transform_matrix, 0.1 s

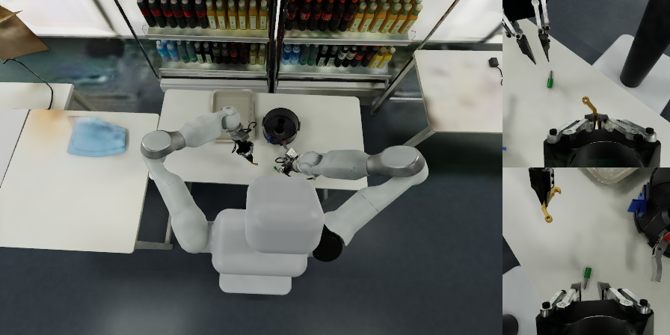R 384 -111 62, 23 33 -91, 81 -59 -1, 26. L 408 45 78, -37 -32 -87, -65 76 0, 6. Camera -42 17 1303, 32 2 -95, 3 -100 -1
right matrix: 0.539 0.810 0.230 0.384 0.738 -0.586 0.334 -0.111 0.405 -0.011 -0.914 0.062; gripper: 0.026
left matrix: -0.661 -0.652 -0.371 0.408 -0.566 0.758 -0.325 0.045 0.493 -0.005 -0.870 0.078; gripper: 0.006

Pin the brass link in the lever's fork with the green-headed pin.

right matrix: 0.563 0.794 0.230 0.381 0.728 -0.608 0.318 -0.107 0.392 -0.011 -0.920 0.061
left matrix: -0.662 -0.649 -0.375 0.405 -0.563 0.761 -0.323 0.050 0.495 -0.003 -0.869 0.081; gripper: 0.000
